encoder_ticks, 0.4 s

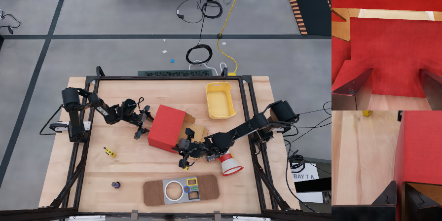R joints 19 100 49 10 24 21, -74 -27 88, 17 78 -60, 98 -22 -1, 4. L joints 21 110 25 54 32 16, 49 73 36, -23 -88 -42, -97 25 1, 49. Camera -299 -2 1032, 41 2 -91, 0 -100 -2
2261,3181,2602,2156,2327,2286,4,2285,3295,2338,2664,2410,2230,49

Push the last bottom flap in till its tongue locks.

2282,3199,2635,2118,2371,2273,0,2283,3295,2338,2664,2407,2230,50
